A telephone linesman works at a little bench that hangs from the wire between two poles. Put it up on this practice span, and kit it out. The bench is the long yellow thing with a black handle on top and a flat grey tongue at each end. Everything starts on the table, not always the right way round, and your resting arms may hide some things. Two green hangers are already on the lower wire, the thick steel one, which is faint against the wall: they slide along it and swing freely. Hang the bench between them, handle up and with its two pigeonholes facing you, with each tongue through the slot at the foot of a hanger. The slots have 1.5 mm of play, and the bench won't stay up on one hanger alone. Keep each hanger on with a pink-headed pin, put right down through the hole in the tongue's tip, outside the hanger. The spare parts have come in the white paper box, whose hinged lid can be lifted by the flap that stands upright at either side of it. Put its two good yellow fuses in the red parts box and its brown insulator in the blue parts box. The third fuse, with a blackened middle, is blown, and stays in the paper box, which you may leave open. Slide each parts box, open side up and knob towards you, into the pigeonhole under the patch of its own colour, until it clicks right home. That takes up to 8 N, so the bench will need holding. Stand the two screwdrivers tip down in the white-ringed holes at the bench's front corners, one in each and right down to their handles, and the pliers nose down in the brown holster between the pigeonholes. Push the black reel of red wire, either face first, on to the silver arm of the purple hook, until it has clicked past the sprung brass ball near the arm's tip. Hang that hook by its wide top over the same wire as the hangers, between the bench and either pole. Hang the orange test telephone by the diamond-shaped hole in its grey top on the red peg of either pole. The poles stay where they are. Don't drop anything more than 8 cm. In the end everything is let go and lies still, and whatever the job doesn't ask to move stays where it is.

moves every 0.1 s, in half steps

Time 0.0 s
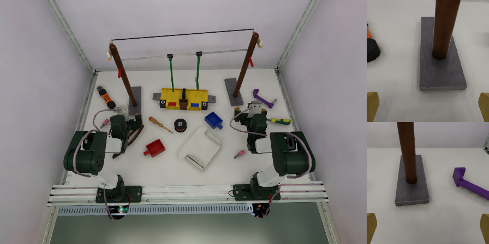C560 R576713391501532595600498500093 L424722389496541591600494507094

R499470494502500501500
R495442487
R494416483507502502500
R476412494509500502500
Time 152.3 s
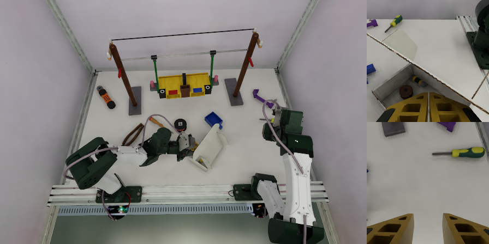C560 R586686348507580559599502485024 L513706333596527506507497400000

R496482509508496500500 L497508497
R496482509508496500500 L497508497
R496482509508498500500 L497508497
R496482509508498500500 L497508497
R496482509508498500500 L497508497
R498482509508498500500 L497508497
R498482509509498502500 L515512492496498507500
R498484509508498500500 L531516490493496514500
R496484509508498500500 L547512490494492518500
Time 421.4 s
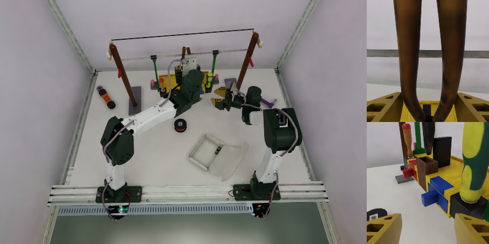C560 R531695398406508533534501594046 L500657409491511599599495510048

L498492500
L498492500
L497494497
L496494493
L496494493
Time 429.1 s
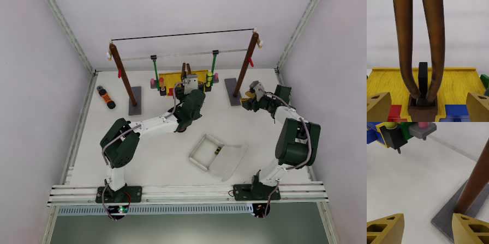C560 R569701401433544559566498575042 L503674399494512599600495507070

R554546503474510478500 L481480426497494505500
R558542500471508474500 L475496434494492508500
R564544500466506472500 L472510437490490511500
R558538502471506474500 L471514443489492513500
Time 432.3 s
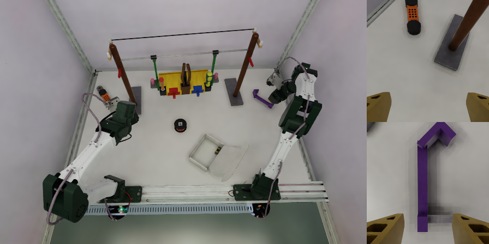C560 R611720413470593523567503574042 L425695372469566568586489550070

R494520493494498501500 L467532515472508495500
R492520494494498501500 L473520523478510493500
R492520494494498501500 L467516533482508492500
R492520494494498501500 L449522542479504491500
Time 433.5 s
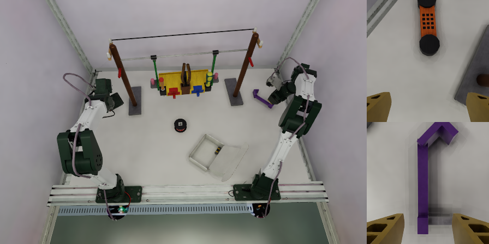C560 R611721413470593522567504574042 L403705396472580552582491557070

R492510494 L459542535469502491500
R494510493 L464542530466502490500
R495508495 L465538534468502489500
R495508495 L461538535468500489500
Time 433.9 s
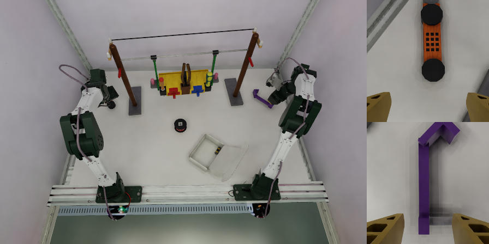C560 R611721413470593522567504574042 L394709408472584546580493560070

R495506495 L460542531466500490500
R495506495 L462544528464500489500
R495506495 L480540501468502489500
R495506495 L484536502473502490500
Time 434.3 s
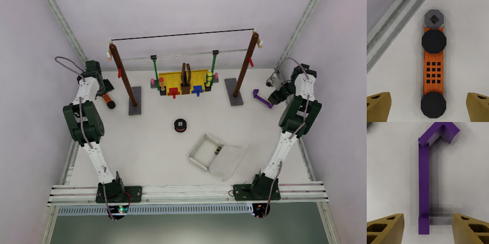C560 R611721413470593522567504574042 L386713419472587541578495563070

R495508495 L486530503477502491500
R495508495 L482526525482502494500
R495506497 L484532517482502494500
R495504497 L491534496480502493500
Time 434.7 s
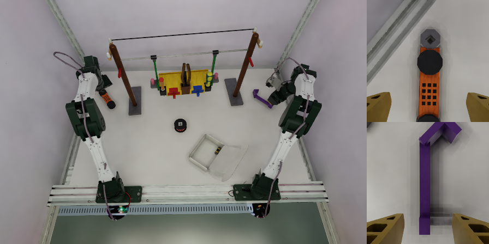C560 R611722413470593521566505575042 L382713428471586542577494564070

R495504497 L498540486477504491500
R495504497 L502542483477504491500
R495504497 L502546483480504493500
R495504497 L505550478477504491500
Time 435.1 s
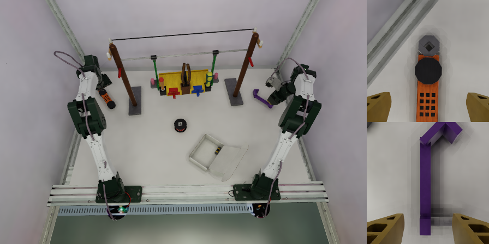C560 R610722413470593521566505575042 L381715431471586541577495564070

R498504499 L505546478479504491500
L504542483480504493500
L503540481480502493500
L503540481480502493500
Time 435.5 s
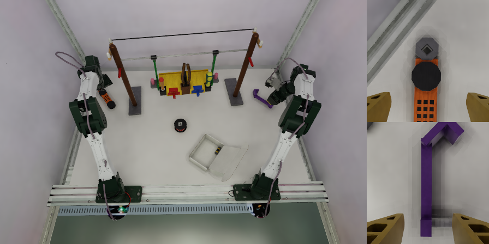C560 R610722413470593521566505575042 L380718433472587541577495564070

L506538474480502493500
L507534469480504493500
L508530467480504493500
L508528467482504492500
L508528467480502493500
L508528467480502493500
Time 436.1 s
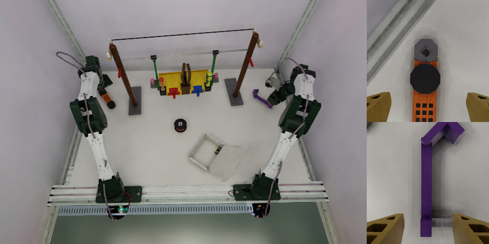C560 R610722413470593520566505575042 L380719433472587541577495564070

L508528467480502493500
L508528467482504492500
L508530467482504492500
L507528469482502492500
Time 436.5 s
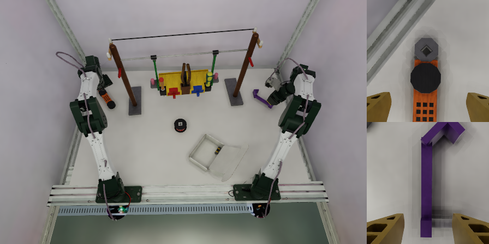C560 R610723413470593520566505575042 L380719433472587541577495564070

L507528469482502494500
L507526469482502494500
L507524471482502494500
L509524471482502494500
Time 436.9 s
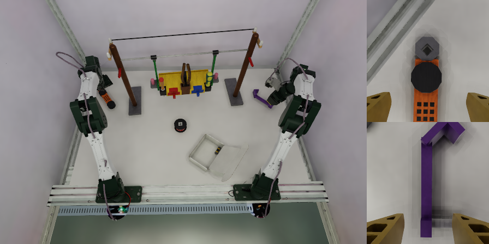C560 R610723413470593520566505575042 L380719433472587540577495564070

L507524471484502494500
L507524471484502494500
L507524471484502494500
L507524471484502494500
L507524471484502494500
L507524471484502494500
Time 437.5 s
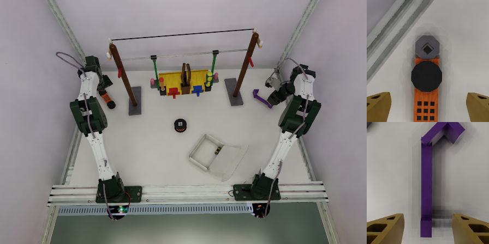C560 R610723413470593520566505575042 L380720432473588539577496564070

L508522473484502496500
L505518478487502497500
L504512484491502498500
L504506491
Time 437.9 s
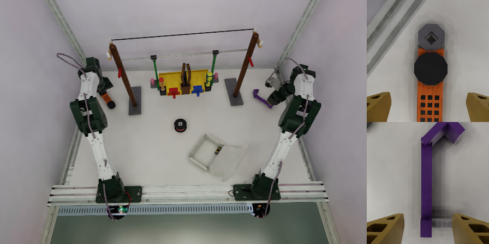C560 R610723413470593520566505575042 L381722430474590535577498564070

L502502493
L502502493
R495508503501500498500 L499520504
R489516505503502497500 L496538516496504499500
R486534503 L491546521
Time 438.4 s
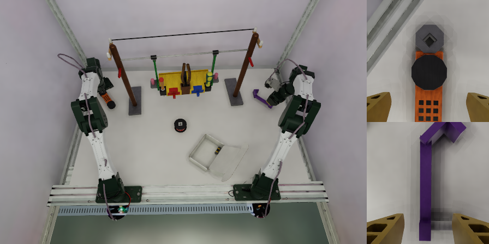C560 R610725413470593520566505575042 L380725432475590534578498563070

R484538504500502500500 L490542519
R490528509 L491526515
R495522512502504500500 L493512512
R495524505 L494508510
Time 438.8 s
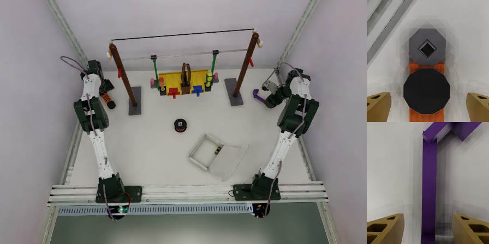C560 R608730413470593520565504576042 L379731434475591534578498563070

R493522504 L494510508
R490520502 L494514508500500500500
R490520501 L493516506
R491520498 L495516505
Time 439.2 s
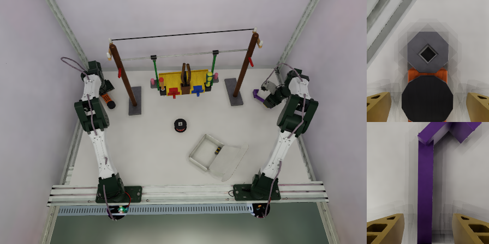C560 R608731415471593521565503576042 L378734435475591533578499563070

R491522498496502501500 L494514510
R491520496 L496506509
R491516496 L496500507
R492514494 L497500505
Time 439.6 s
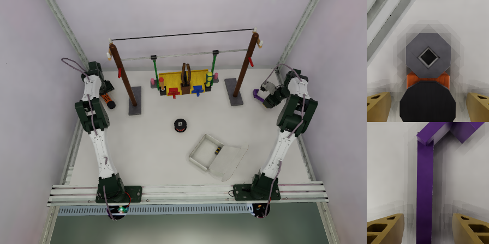C560 R608732415471593521565503576042 L377735436475591533578498563070

R492512494 L499500504
R492512494 L497500505
R494512493 L497500505
R495512495 L497500505
R493512496 L497500505
R494512493 L499500504
R495510495 L499500504
R493510496 L499500504
R493510496 L497500505
R495510495 L499500504
R495510495 L499500504
R495510495 L499500504
R493510496 L497500505
R493510496 L499500504
R495510495 L499500504
R495508495 L499500504
R495508495 L499500504
R495508495 L499500504
R495508495 L499500504
R495508495 L499500504
R495508495
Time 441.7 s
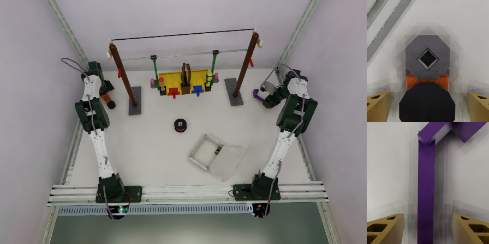C560 R608733415471593520565504576042 L377735436475591533578498563070

R495508495
R495506495
R497504497
R498502499
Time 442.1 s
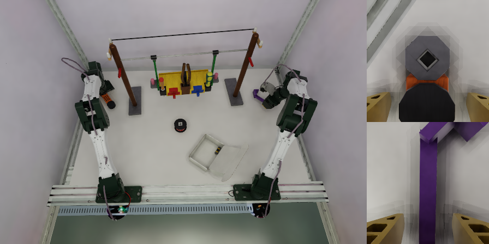C560 R607733414471593520565504576042 L377735436475591533578498563070

R498502499
R498502499
R498502499
R498502499
R498502499
R498502499500502500460 L500500500500498500460
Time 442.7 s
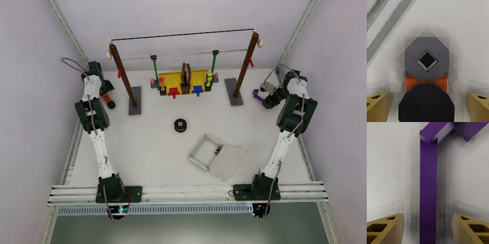C560 R607733414470593520566505575030 L377735436475591534578498563061

R498502499500500500460 L500500500500498500460
R500500500500500500481 L500500498500500500460
R500498500500500500489 L499500496500498498460
R500498500500500500489 L499502496500498498460
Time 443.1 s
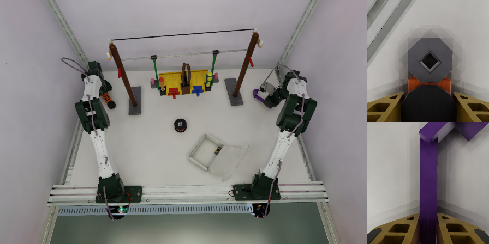C560 R607734414470593520566505575012 L377735437475591534578498563042

R500498500500500500489 L500500498500498500460
L499500496
hold
R507468496504500499490
R513440495506500499490
R521412495510498498490
R519404495510498498490
R511396487510498499490 L511476485
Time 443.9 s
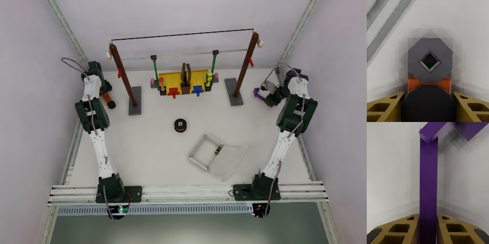C560 R608731414471593520566505575012 L377735437475591534578497563042

R501398471509500504490 L522452474500498502490
R492394461508500508490 L533428461502496501490
R489402466508500508490 L530420465
R468414465511500512490 L530408457510500508490
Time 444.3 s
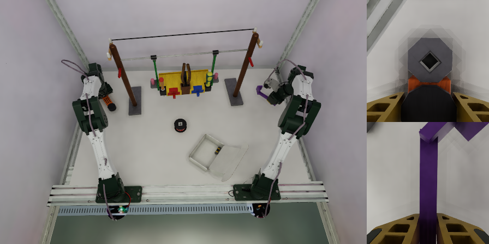C560 R608722411471593521567505574012 L380734431476592532578498563042

R446428466514498515490 L530400449518504512490
R429430466519498518490 L531392434522506515490
R446426489526500514490 L516388467529504515490
R438422493531500515490 L511394477536504518490
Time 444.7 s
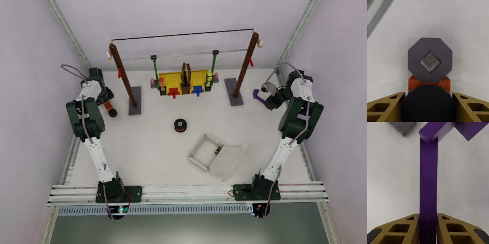C560 R600720403465592520567510574012 L385727418476591535578497562042

R433422488532502519490 L511410470536506518490
R423424474530504521490 L517424444532508519490
R439428487529502517490 L512424468529506517490
R436426492532502519490 L512416476534508518490
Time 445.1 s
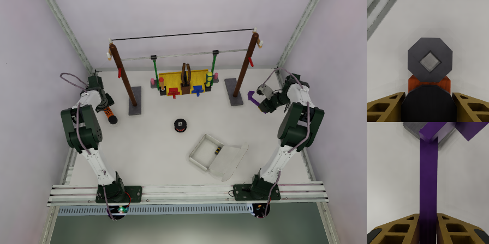C560 R591716396460588525568511573013 L388723407474587542580495560042

R432426491532502521490 L514414474537508517490
R420428477531504523490 L520422448536508518490
R435428488530502519490 L514424465531506515490
R433424496532502521490 L516420473535508516490
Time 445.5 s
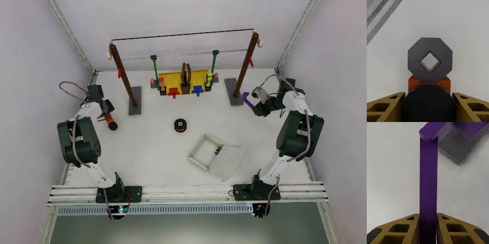C560 R581713391454583531569512572013 L391719397472581551582492557042

R428426500533504525490 L517422471537510515490
R413426489532504527490 L526428448535510514490
R429428496531502523490 L521430468530510513490
R429422506533502523490 L520424474535508514490
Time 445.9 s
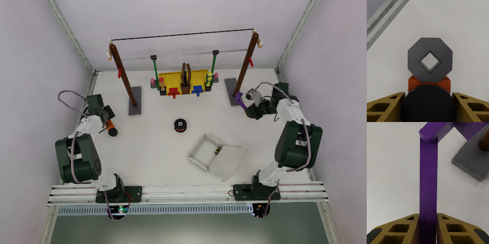C560 R570709387449578537570513570012 L394714387471574560584490554042

R426422511533502525490 L521426470537508517490
R412422504532502529490 L525428452537508517490
R427424506531500525490 L517428469535506516490
R429418512533504525490 L516420481538506519490
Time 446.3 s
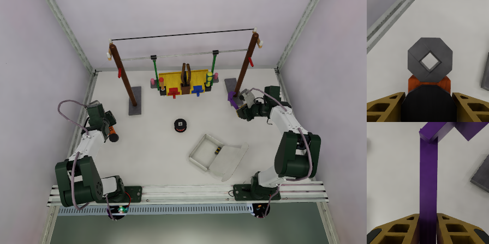C560 R559706385443571542570515570012 L398710378470565570586487549042

R426416517535508524490 L520422482540506519490
R415416514536508526490 L528422472542508520490
R412410512536508528490 L526416481544506520490
R422408516538512527490 L525412492546506519490
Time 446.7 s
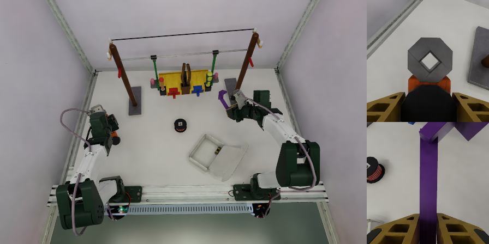C560 R547703383437563546569518570012 L403705373471555578589485544042

R424404517538514527490 L524416498544504520490
R445410518537512524490 L515428500537502517490
R446406516537514526490 L516424504539502515490
R443404510537516526490 L516420506541502514490
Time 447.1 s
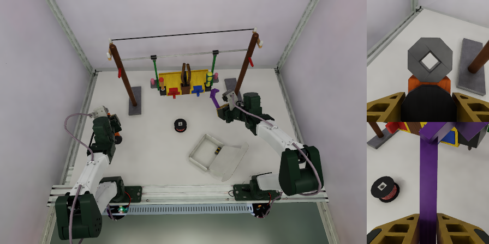C560 R534699381433553552570521568013 L408700372472541587592485537042

R433400503538516529490 L524416506545504515490
R444402506537512526490 L516420506541502514490
R451398509538516527490 L516416506543500514490
R450396505539518531490 L518412506545500513490
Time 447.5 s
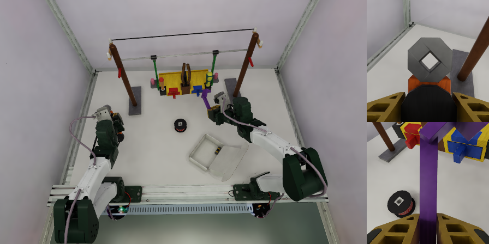C560 R523695378431545556570523568012 L413696372474529592594486531042

R439392495539518533490 L524408504547502513490
R452394498537514532490 L515414502542500512490
R455406503532516529490 L514418505542500510490
R451420502528516528490 L518424506540502512490
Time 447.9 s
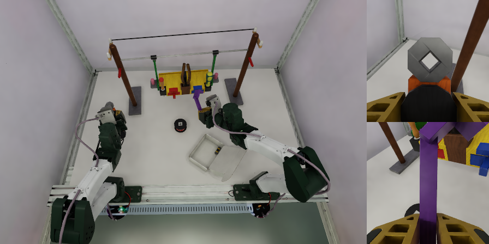C560 R513692374429537560570524567013 L417691373476516596596487526042

R438438493521516528490 L525430508540504512490
R448448497519514524490 L520438507534502510490
R478448512518516520490 L527422508542502512490
R504440522519516518490 L535402508553506513490
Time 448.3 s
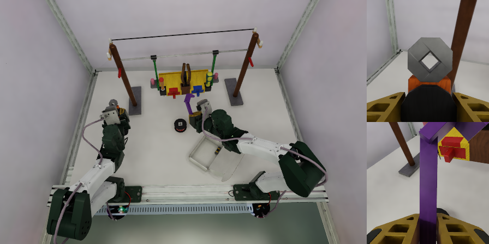C560 R504693370428535561570527567013 L422688374480506598597490520042

R510434524521514517490 L550390510562512515490
R507436521521510517490 L556380508568516516490
R506438517520508515490 L537388501558510510490
R506440515520506515490 L529380499557508506490
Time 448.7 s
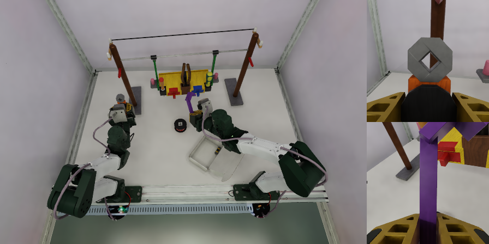C560 R504692371430533563571527565013 L429682378487487598599495512042

R506444515520506513490 L522378498555506505490
R506444515520506513490 L526386504550508504490
R503442514520506513490 L526394504544508503490
R503442514518504514490 L518402508537508501490
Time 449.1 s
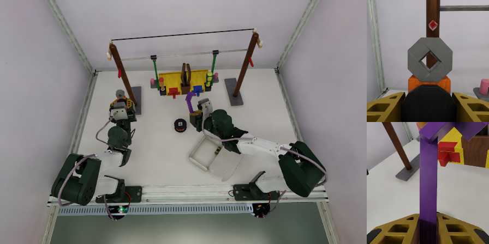C560 R504692371430533563571527565013 L431677379489476597599497511042

R506444515518506514490 L513418509531506500490
R506442515518506514490 L508438515523504500490
R503442514518504514490 L506448515518504499490
R503444514518504514490 L502448514516502500490
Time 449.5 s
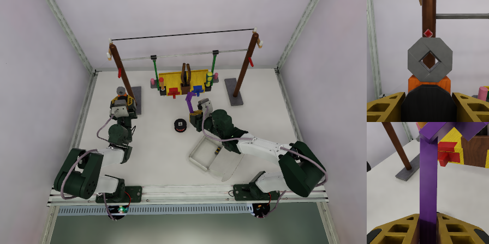C560 R504692371430533563571527565013 L432675381490472596599497510042

R503444514520504513490 L502446514516502500490
R503442514520504513490 L502448514516502500490
R503442514518504514490 L503454514515502500490
R503444514518504514490 L504454507515502500490
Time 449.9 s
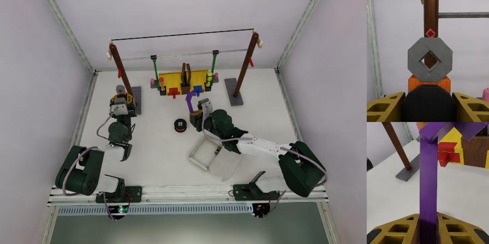C560 R504692371430533563571527565013 L431675384489473596599497511042

R503444514518504514490 L505450503516504500490
R503444514518504514490 L504448501518504499490
R503444514518504514490 L504448501518504499490
R503444514518504514490 L506448500518504497490
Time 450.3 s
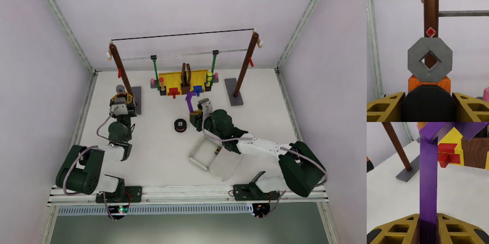C560 R504691371430532564571527565013 L431675384489473596599498511042

R503446512518504512490 L506448500518504497490
R504454509515504511490 L506446500518504497490
R504462507512504507490 L506446500518504497490
R505466505510504508490 L506446500518504497490
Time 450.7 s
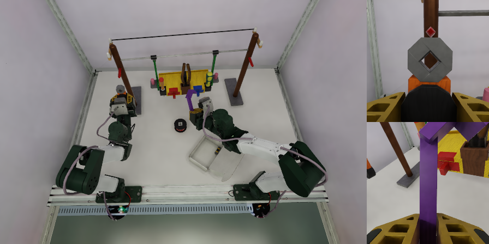C560 R504689372429528565571527565013 L431675384489473596599498510042

R505468505510502506490 L506446500518504497490
R505470503510502506490 L506446500518504497490
R503472503508502506490 L506454499516502498490
R503470503508502506490 L503468495510502499490
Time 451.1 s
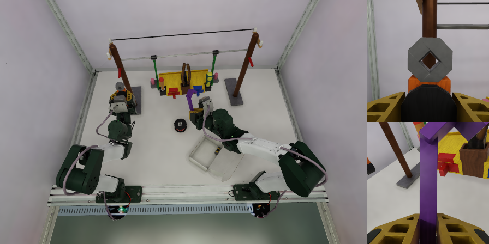C560 R504689372430528565571527565013 L431671384490468594599496509042

R503472503508502506490 L501480496506500500490
R503472503507502504490 L501486496
R503472503509502504490 L501486496
R503472503507502504490 L501486496
R503472503507502504490 L501486496
R503472503508502506490 L501486496
R503472503508502506490 L501486496
R503472503507502504490 L501486496
R502472501507502504490 L501488496
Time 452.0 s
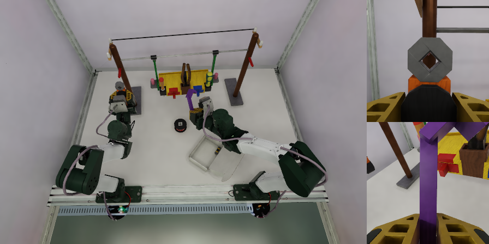C560 R504689372430527566571527565013 L431670384490467594600497509042

R502472501507502504490 L501490496
R502474501507502504490 L500494498
R502472501507502504490
R502472501507502504490
R502472501507500504490
R502472501507500504490 L500498508
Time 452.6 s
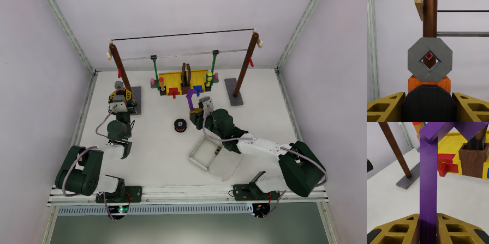C560 R504689373430527566571527565013 L431669384490466593599496509042

R502472501507500504490 L500498515500500498490
R502472501507500504490 L499500519
R502472501507500504490 L498512523
R502474501507500504490 L497522528493500498490
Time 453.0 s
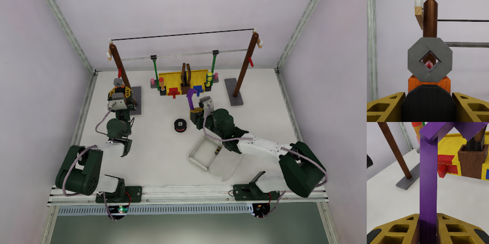C560 R505688373430527566571527565013 L431665385489463592599495509042

R500478500507500504490 L497528530491500498490
R498484500505500503490 L497526528491500496490
R498488500 L497524519493500496490
R498490500 L498526515491500496490
